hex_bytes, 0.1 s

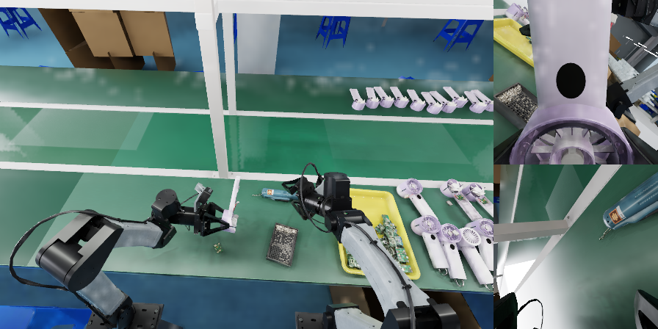R 149 649 399, -53 55 64, 44 83 -35, 80. L -58 665 312, 99 2 -11, -7 -65 -76, 63. Camera 832, 1 78 63, 100 -1 0

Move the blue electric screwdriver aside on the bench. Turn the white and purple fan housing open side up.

7B17BF7E38AC7CB7702F4800800800800800800AC3
